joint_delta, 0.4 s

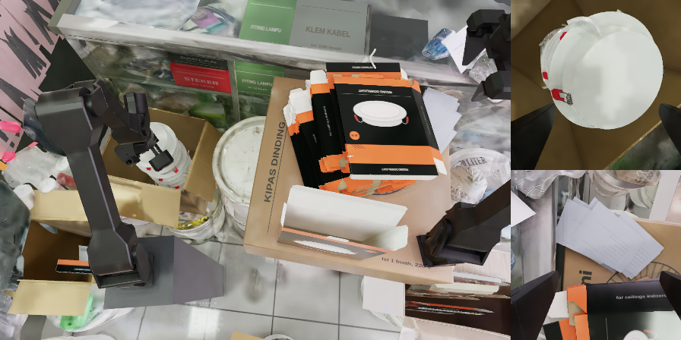R joints -15 103 95 -83 0 81, 315 -394 154, -2 0 -100, -99 11 2, 86. L joints 5 140 57 13 -10 -117, 391 369 -181, 32 19 -93, 77 52 37, 86. Camera -53 57 684, 36 -1 -93, -7 -100 -2

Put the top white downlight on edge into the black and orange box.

L494544510535491497500
